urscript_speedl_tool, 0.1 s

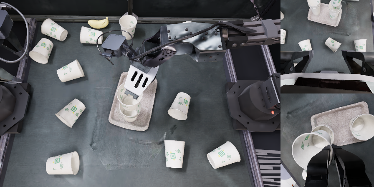R 6 517 247, -29 96 1, 39 11 91, 2. L -277 433 252, 48 88 1, 4 -1 -100, 63. Camera 711, 4 92 40, 100 -5 0

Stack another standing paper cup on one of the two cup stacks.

speedl(in_tool([-0.026, 0.005, 0.080, 0.02, -0.05, 0.01]), a=5) # right
rq_move(255) # right
speedl(in_tool([0.000, 0.000, 0.000, 0.00, 0.00, 0.00]), a=5) # left
rq_move(0) # left
